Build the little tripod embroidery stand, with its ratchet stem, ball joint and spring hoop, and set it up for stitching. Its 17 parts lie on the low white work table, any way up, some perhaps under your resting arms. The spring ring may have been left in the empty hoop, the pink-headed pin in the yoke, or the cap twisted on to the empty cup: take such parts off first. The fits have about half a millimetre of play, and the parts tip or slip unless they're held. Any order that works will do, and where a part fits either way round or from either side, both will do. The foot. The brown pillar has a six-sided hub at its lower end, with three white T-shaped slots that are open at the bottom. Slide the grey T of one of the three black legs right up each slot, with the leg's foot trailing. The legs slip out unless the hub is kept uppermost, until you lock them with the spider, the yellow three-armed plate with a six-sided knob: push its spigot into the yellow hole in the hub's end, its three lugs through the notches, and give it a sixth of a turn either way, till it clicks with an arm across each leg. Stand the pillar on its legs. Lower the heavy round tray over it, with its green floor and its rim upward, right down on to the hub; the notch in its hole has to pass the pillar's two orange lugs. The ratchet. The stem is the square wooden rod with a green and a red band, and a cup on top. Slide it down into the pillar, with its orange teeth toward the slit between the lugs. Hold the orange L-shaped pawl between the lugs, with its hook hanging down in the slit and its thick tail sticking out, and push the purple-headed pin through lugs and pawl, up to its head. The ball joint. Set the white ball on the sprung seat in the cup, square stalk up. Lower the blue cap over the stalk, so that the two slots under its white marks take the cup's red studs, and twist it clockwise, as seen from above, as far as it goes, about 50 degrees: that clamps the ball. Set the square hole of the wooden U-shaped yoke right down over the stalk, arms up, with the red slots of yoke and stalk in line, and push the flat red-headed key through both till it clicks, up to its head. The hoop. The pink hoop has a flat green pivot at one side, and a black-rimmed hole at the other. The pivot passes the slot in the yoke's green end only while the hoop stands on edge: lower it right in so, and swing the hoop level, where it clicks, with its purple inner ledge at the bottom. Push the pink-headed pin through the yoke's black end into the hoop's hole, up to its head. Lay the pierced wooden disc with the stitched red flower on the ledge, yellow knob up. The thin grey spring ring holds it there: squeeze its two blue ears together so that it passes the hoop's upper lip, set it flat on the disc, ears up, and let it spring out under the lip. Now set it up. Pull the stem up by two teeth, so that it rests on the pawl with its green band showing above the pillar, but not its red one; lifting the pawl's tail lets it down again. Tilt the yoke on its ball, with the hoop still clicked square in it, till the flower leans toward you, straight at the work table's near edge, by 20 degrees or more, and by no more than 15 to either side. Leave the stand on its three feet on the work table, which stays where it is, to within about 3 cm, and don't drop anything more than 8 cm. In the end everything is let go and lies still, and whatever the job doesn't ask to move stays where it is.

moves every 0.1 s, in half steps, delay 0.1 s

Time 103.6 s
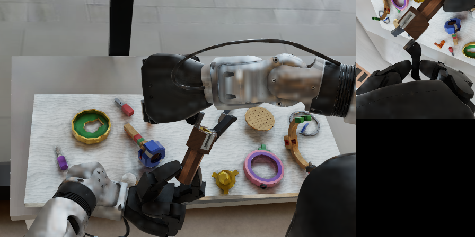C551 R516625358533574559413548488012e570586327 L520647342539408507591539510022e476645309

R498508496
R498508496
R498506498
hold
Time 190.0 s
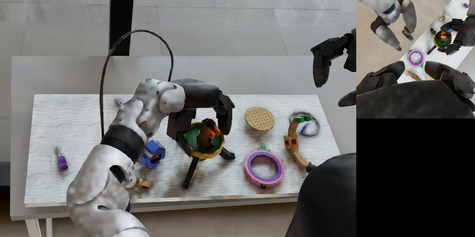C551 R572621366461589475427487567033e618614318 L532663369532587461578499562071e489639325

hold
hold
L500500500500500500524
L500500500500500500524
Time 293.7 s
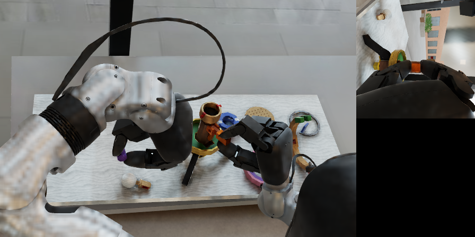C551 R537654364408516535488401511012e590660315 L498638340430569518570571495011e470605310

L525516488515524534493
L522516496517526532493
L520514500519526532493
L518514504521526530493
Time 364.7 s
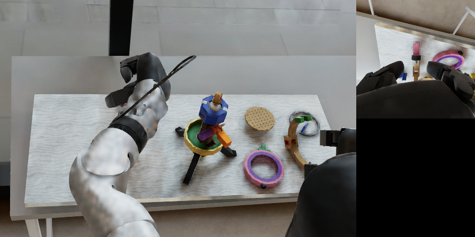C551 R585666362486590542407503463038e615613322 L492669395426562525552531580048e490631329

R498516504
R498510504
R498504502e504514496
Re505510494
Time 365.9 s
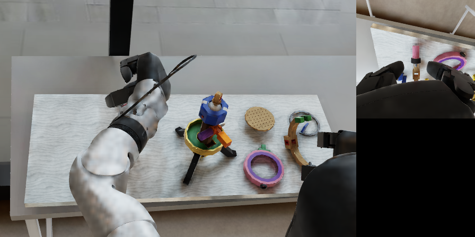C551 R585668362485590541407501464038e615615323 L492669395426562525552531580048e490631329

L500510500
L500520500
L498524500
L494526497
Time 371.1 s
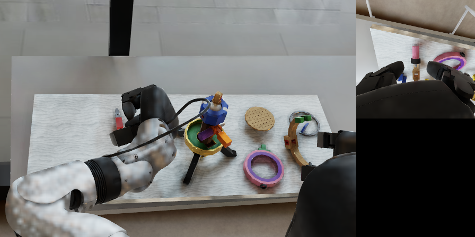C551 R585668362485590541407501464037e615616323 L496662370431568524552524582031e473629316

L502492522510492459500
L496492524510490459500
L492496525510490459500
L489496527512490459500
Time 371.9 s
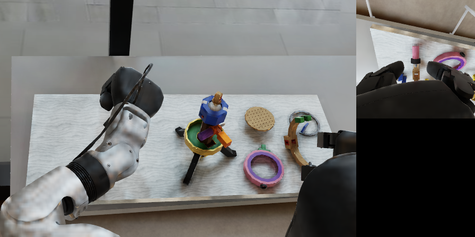C551 R585668362485590541407501464037e615616323 L493662378467590527546491588030e472632312

L489504527510492459500
L489506527510492459500
L489506527512492459500
L487510527510492459500
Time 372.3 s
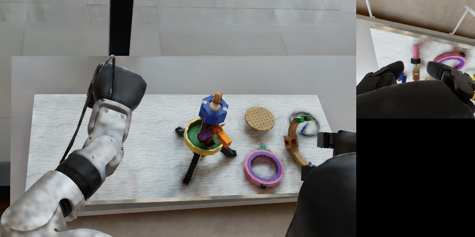C551 R585668362485590541407501464037e615616323 L491664382488594531537476590030e472635311

L487514527510492459500
L488516525509492463500
L490514519507494472500
L495514512504496482500
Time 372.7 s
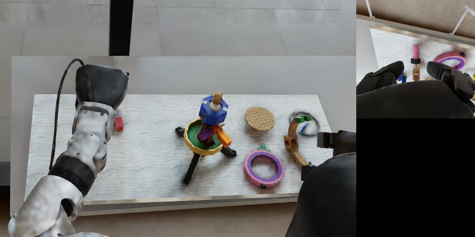C551 R585668362485590541407501464037e615616323 L489667386506593535526464590030e474638312

L499514508503498490500
L502516504503498492500
L502516504503500494500
L502516504501500494500
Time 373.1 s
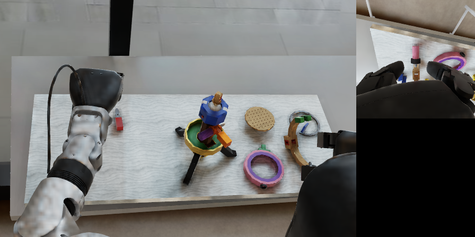C551 R585668362485590541407501464037e615616323 L488670387510592537522462590030e475640312

L502516504501500494500
L502510504
L504504502
L504502500
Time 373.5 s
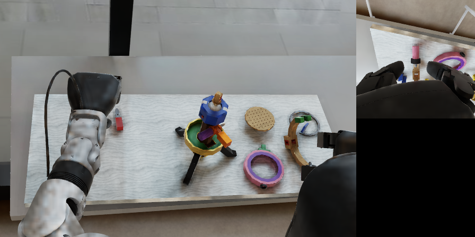C551 R585668362485590541407501464037e615616323 L488672388512592537521462590030e476641312

L506498501
L506498501
L508500501
L506500501
hold
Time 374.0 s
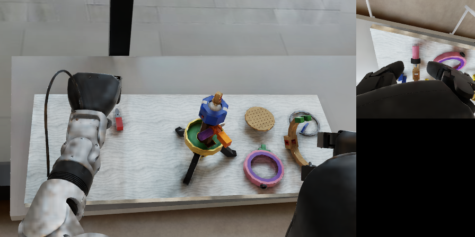C551 R585668362485590541407501464037e615616323 L488672388513592537521461590029e476641312

hold
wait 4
L500508502
L498516502
L496520502
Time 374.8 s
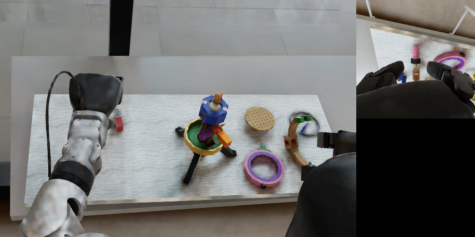C551 R585668362485590541407501464037e615616323 L489673388513592537521461590029e476641313

L496520500
L498516500
L496514500
L496512498
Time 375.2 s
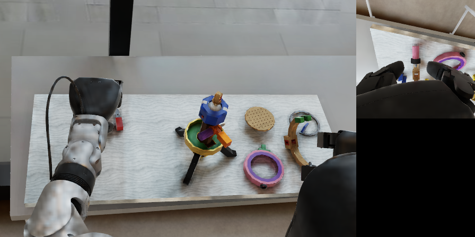C551 R585668362485590541407501464037e615616323 L489675388514592537521461590029e477642313

L498510500
L504508502
L508506503
L511502507
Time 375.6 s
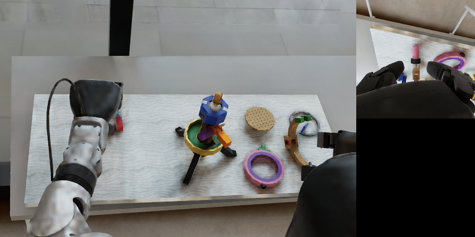C551 R585668362485590541407501464037e615616323 L490676388514592537521460589029e478643314

L511502507
L513502507
L509502507
L509502507
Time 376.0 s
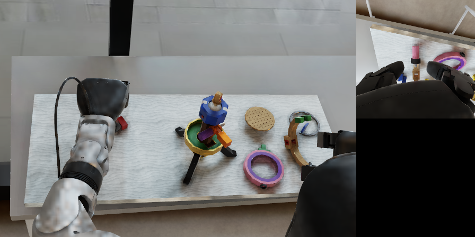C551 R585668362485590541407501464037e615616323 L493676390515592537521460589029e480643315

L509502507
L504488502
L496474498
L498476496489508507500
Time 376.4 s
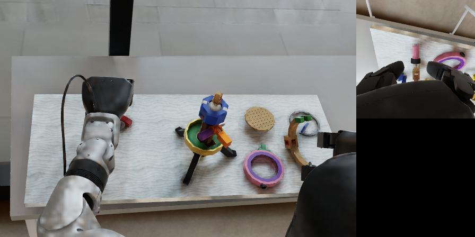C551 R585668362485590541407501464037e615616323 L493675390513592537521461590029e480642316

L501484494479514508500
L501494494473518512500
L501502490469518513500
L499504488467518513500
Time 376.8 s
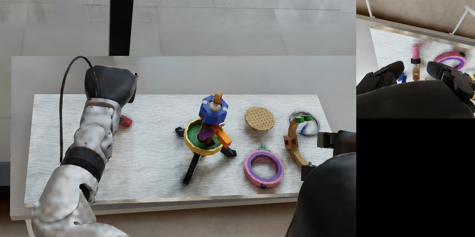C551 R585668362485590541407501464037e615616323 L495672390511597523532474591029e479638318

L497502488467518513500
L497502488467518513500
L499504488467518513500
L499506490477512508500
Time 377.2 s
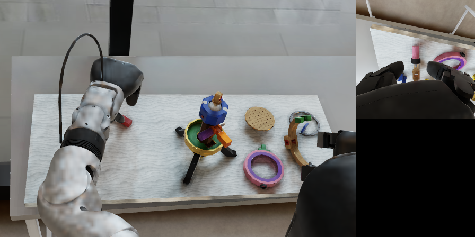C551 R585668362485590541407501464037e615616323 L495671388505600504544494590029e481634322

L497506494488504505500
L496504496
hold
hold
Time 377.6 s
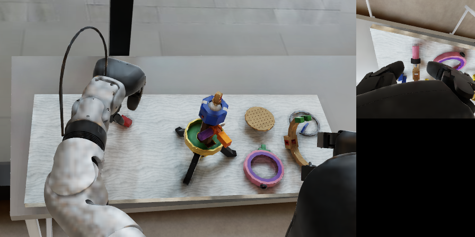C551 R585668362485590541407501464037e615616323 L495672388503600499546500589029e483633324

hold
L506512501502506502500
L512524501502514504500
L508528503502512504500
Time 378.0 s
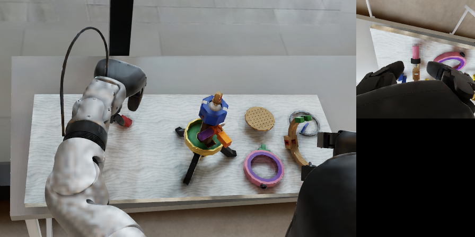C551 R585668362485590541407501464037e615616323 L497674388503600499549499587029e483633324

L498526500500506504500
L494518499
L496514500
L496512500
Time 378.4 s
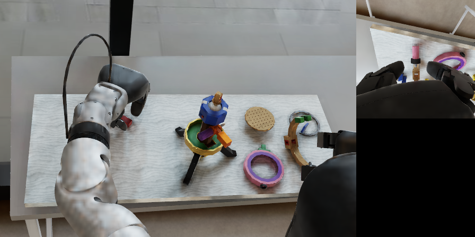C551 R585668362485590541407501464037e615616323 L497677388503600499551499586029e486634325

L498510500
L498508500
L498504500
L498502500502500502473
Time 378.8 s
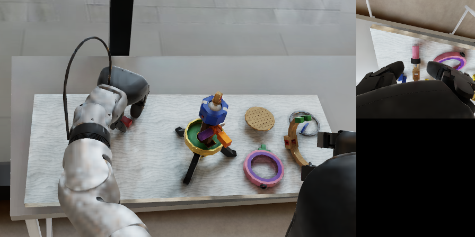C551 R585668362485590541407501464037e615616323 L497678388503600499551500586029e486634325

L498502500502500502473
L498502500500500502483
L494504497500500502493
L496504498500500502493
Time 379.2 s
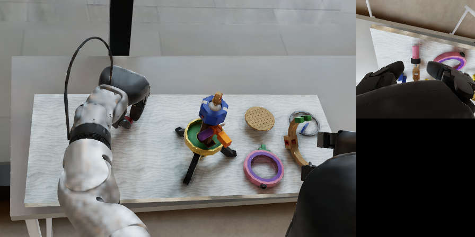C551 R585668362485590541407501464037e615616323 L497678388502600500551499586010e486634325

L498504498500500502493
L498492498
L498482498
L502464498
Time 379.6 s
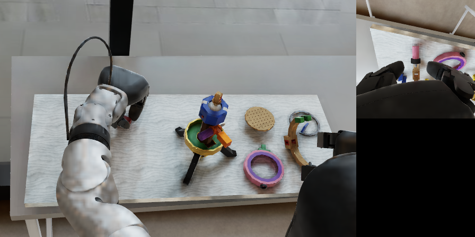C551 R585668362485590541407501464037e615616323 L496677387500600499551500586010e485634325

L504450500
L506460503
L510474505
L508486505
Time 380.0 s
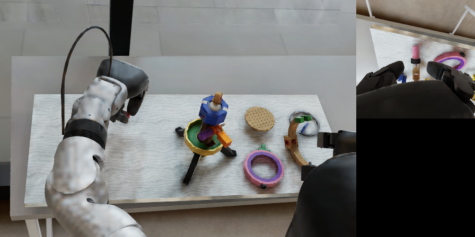C551 R585668362485590541407501464037e615616323 L496672387499600498551502586010e483632324

L506488505
L504488504
L504488504
L502490504
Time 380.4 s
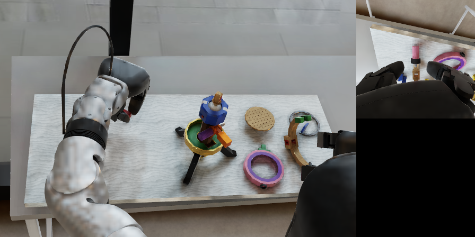C551 R585668362485590541407501464037e615616323 L496672387500600499551501586010e483632324

L502494502
hold
hold
hold
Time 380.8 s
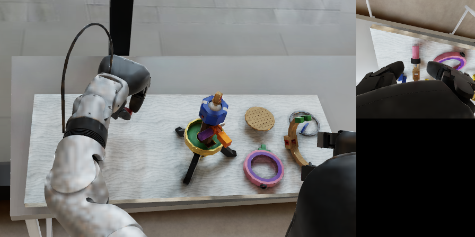C551 R585668362485590541407501464037e615615322 L497671388501600500551500586010e482632324

hold
R488486495504496502488 L503482494495496489493
R477472490506492505488 L507464491490492481493
R451464487513484509491 L511460487486492475493
R433464488517480512500 L515464485485492470493
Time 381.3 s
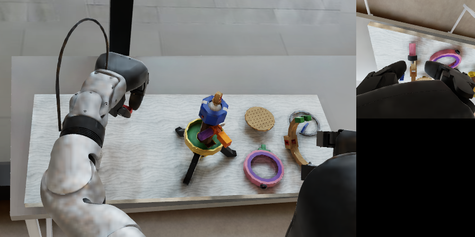C551 R582665361481588543408499461027e615614322 L497666386509599495548500588010e481631323

R433470488517480512500 L513470487488492473493
R431470490517482514500 L511474487488492475493
R427470489519482516500 L511480485484492474493
R425470489518482518500 L509484485484492474493
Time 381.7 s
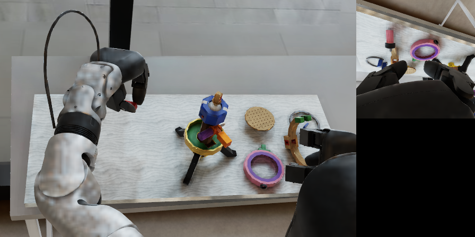C551 R570660359469582548413496451027e615613322 L499661384525596488543500590010e480630322

R425466487520482520500 L509486485484492474493
R423466483520484522500 L509486485482492472493
R427466481518484522500 L509486487482494474493
R428462479516486524500 L507486487482494474493
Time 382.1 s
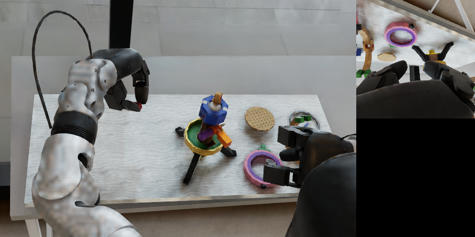C551 R557655356455572553419491442027e613614325 L500658382540589480539503592010e479630322

R428460479516486526500 L507488485482492474493
R432460480516488526500 L511486487484494474493
R432456478516490526500 L511488485482494472493
R432454478516490528500 L509488485482494472493
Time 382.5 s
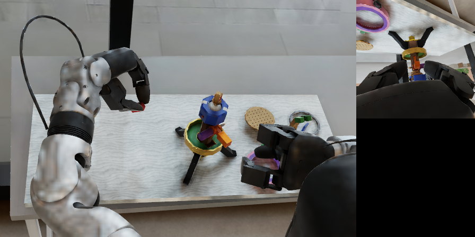C551 R545649353442561555424485436027e610617328 L501655380554580474535507593010e479630322

R436454476514490527500 L509490487482496474493
R437454482511492529500 L509490487480496474493
R433452484511492531500 L509490487480494472493
R439456486509492529500 L511490487482496474493
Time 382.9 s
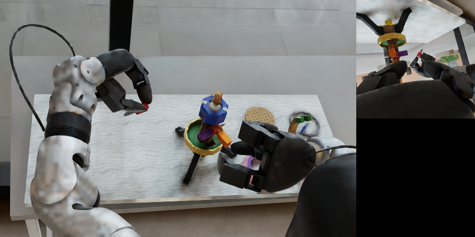C551 R533643349430547554431477431027e605620331 L502653377567567468533511594010e479630321

R447474503508496521500 L513490485481496470493
R452490518507500513500 L514488483477496466493
R468498517503500506500 L514488481473496461493
R487494511 L514488479471498461493
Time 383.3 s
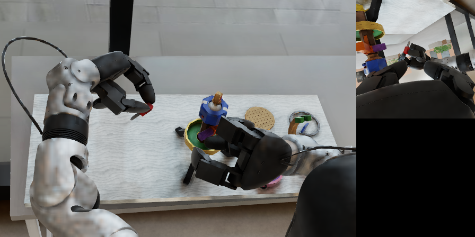C551 R524641350425539554435474428027e599623335 L504650375579549463533517593010e479631321

R497492506 L514488479471498461493
R496492500 L516490481473498461493
R498492498 L516490481473498461493
R498492496 L516488481474498459493
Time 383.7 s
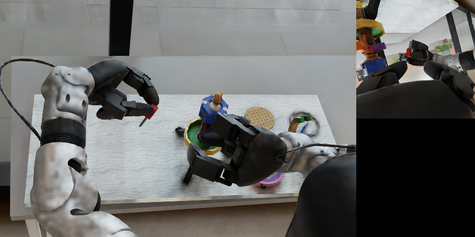C551 R524641351425538554435474429027e598624335 L506648372588524459536523590010e479633320

R498494496 L514488479474498459493
R498496498 L516488479474500459493
L516486479476502460493
L516486481476502460493
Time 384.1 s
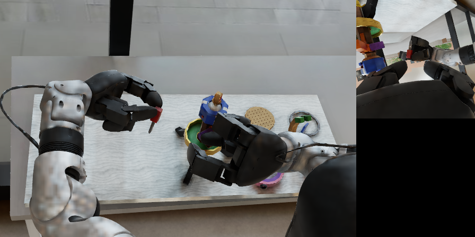C551 R524640350425538554436473428027e598624335 L508646369591496459540528587010e478636319

L516488481476502460493
L516488481476502460493
L516488479476502458493
L516486479478500458493
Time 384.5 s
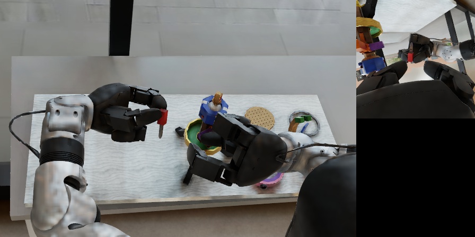C551 R524640350425538554436473428027e598624335 L510644366587469462547531583010e478639317

L516486481478500458493e496520482
L516484481480502458493e498520482
L516488481480502460493
L514492483481502464493
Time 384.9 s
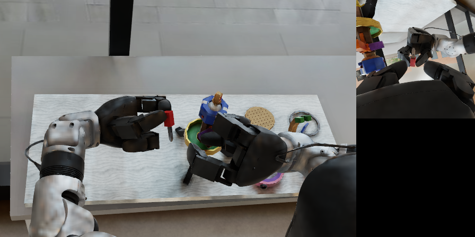C551 R524640350425538554436473428027e598624335 L512642363577444469553529579010e478643314

L509490487487500471493
L509490487488500473493
L509490487487500471493
L511490487487502471493
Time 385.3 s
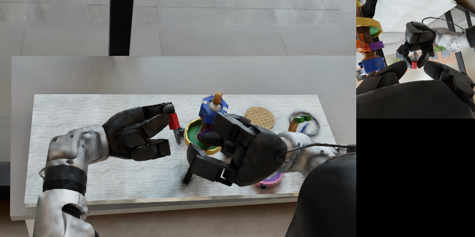C551 R524640350425538554436473428027e598624335 L513640361567430474557526578010e479646311

L509492491492502479493
L505498492495500489493
L502502496
L502502496
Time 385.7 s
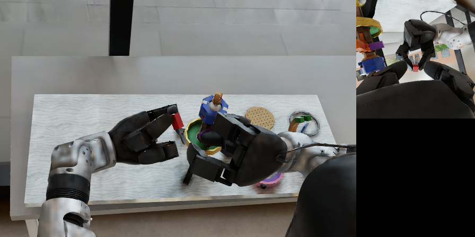C551 R524640350425538554436473428027e598624335 L514639360561424477559524577010e480648309

L502502496
L504502496
L502502498
L502502498
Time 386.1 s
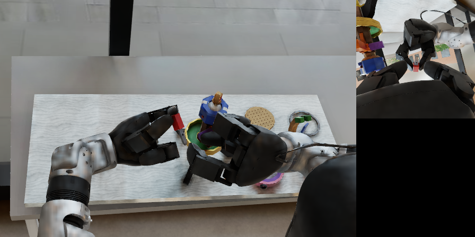C551 R524640350425538554436473428027e598624335 L514639360560424477559524577010e480649309

hold
hold
hold
hold
